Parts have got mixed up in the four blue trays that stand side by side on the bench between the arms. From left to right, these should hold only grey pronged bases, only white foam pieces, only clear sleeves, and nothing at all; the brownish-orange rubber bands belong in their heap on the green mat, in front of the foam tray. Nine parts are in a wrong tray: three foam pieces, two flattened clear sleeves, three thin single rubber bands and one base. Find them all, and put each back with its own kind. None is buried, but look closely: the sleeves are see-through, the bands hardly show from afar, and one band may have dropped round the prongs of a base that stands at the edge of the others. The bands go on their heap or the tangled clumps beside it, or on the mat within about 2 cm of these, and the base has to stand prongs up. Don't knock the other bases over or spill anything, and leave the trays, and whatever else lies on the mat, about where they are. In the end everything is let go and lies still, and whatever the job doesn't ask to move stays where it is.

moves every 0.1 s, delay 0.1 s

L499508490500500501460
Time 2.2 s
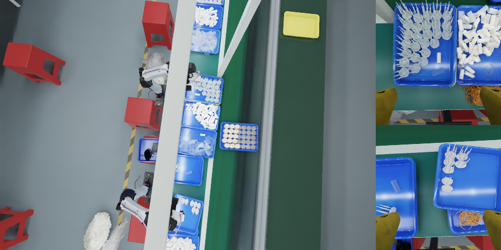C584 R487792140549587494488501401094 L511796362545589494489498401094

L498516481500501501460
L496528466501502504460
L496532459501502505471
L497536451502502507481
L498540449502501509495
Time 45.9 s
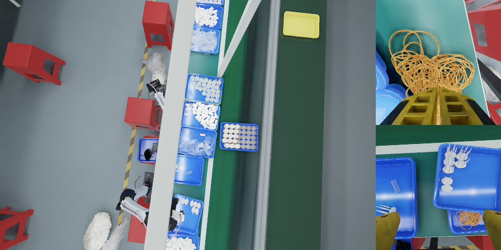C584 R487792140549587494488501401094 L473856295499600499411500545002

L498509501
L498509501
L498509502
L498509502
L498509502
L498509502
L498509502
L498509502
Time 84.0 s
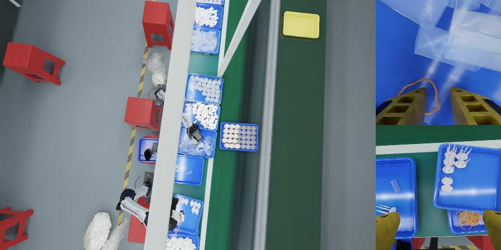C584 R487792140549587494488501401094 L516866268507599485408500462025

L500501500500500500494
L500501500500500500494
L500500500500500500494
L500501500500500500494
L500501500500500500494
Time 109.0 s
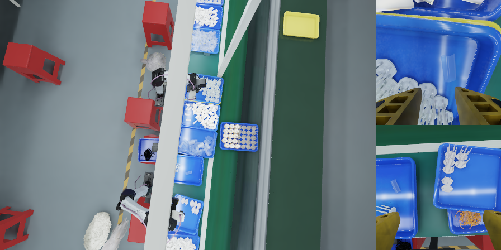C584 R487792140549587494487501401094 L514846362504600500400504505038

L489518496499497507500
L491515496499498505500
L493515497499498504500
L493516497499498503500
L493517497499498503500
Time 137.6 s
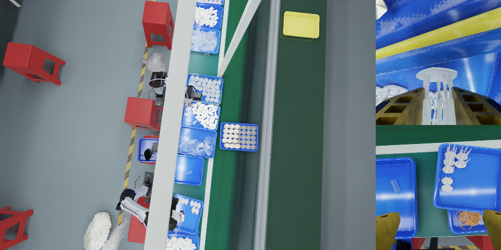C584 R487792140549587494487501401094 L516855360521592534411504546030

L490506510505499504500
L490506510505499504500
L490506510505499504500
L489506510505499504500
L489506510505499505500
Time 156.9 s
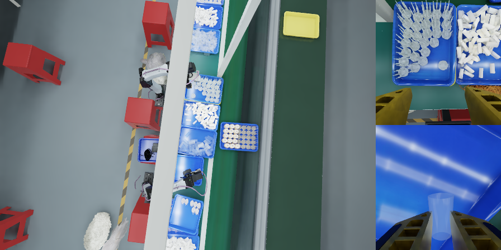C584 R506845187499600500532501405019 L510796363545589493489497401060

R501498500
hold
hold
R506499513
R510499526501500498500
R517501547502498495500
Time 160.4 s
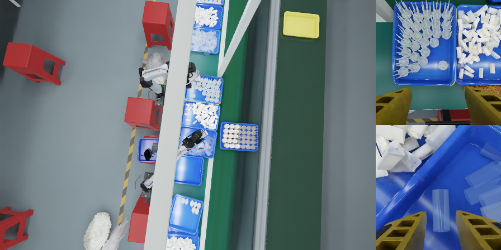C584 R533858269548581533555501417033 L510796363545589493489497401060

R501516501
R501509501
R502505502
R502505502
R501505501
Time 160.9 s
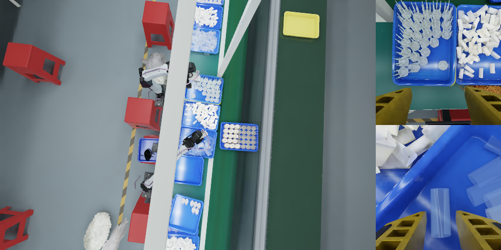C584 R534861269548582532555500417033 L510796363545589493489497401060

R501505501
R501505501
R501505501
R501505501
R501505501
R501506501
R501506501
R501505501
R501505501
R501506501
R501505501
R501505501
R501505501
R501505501
R501492501501501499527
R501478501502502498527
R501456501506503494514
R502433502511505490500
R502407503516507485500
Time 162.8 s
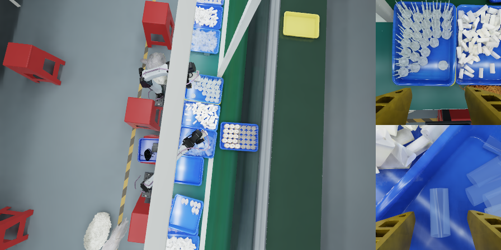C584 R533860268548582531554500416059 L510796363545589493489497401060

R506385506521508480500
R507376505521509481500
R505380500519510485500
R500391487514511491500
R493400474509512496500
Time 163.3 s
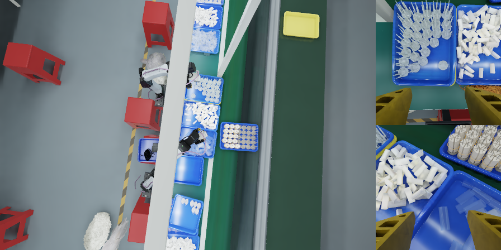C584 R534826270564565540548507412059 L510796363545589493489497401060

R483413453505512500500
R476422437503513502500
R470441421500513504500
R470455413498514505500
R472475408495515509500
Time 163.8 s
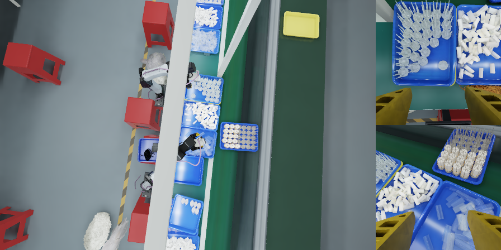C584 R527798255569563536537511408059 L510796363545589493489497401060

R472487410493515511500
R470495412491514514500
R466499411490513517500
R464497410490513518500
R460497410491512518500
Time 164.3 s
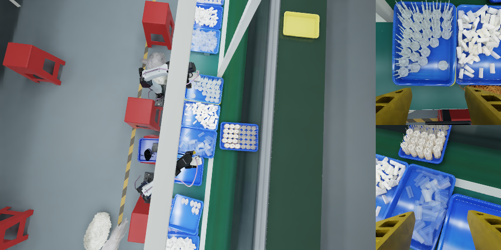C584 R518794221564575516519505402059 L510796363545589493489497401060

R457498412494511516500
R455499414496510513500
R455498416498508510500
R458496419499507506500
R460495423500505504500
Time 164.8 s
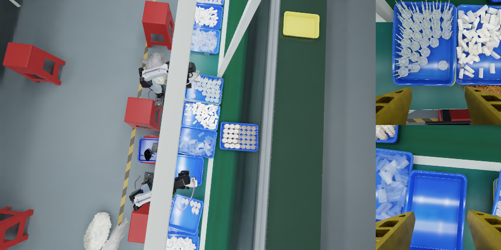C584 R506794186552585500499500400059 L510796363545589493489497401060

R462496426500504503500
R465497432501502502500
R467498439501501502500
R471498450
R474498459501496501500
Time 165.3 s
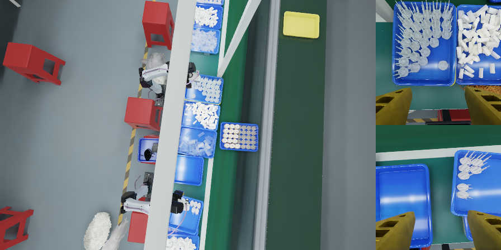C584 R494792153549587491485499401059 L510796363545589493489497401060

R478498471501495501500
R481499479501494500500
R486498492502494500500
R490498500502494499500
R492497505502495499500
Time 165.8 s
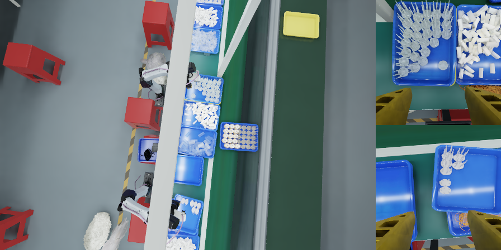C584 R489793140548587491484498401059 L510796363545589493489497401060

R493497506502496499500
R493496505502497499500
R492497504
R492496504
R493496503
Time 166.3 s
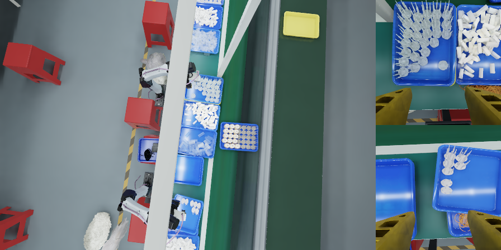C584 R489793140548588493488499401059 L510796363545589493489497401060

R493496503
R493496503
R493496503
R493496503
R494496503
R495497503
R498499502
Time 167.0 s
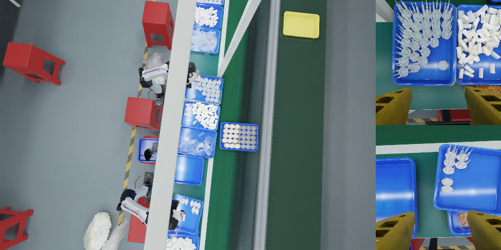C584 R488792141549587494488500401059 L510796363545589493489497401060

hold
hold
hold
hold
hold
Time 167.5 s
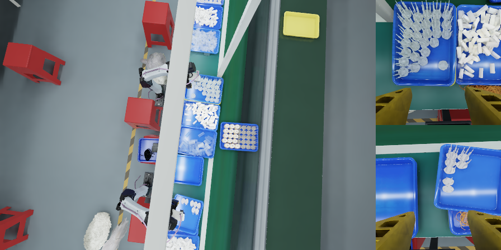C584 R487792141549587495489501401059 L510796363545589493489497401060

hold
hold
hold
hold
hold
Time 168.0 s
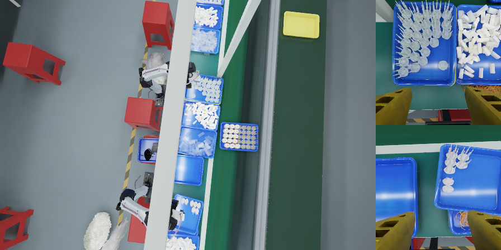C584 R487792141549587495489501401059 L510796363545589493489497401060

hold
hold
hold
hold
hold
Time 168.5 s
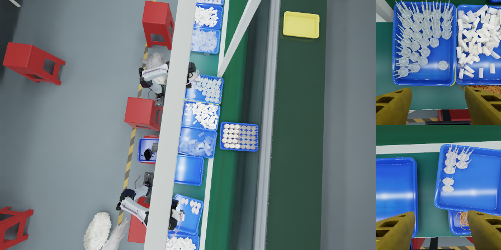C584 R487792141549587495489501401059 L510796363545589493489497401060

done
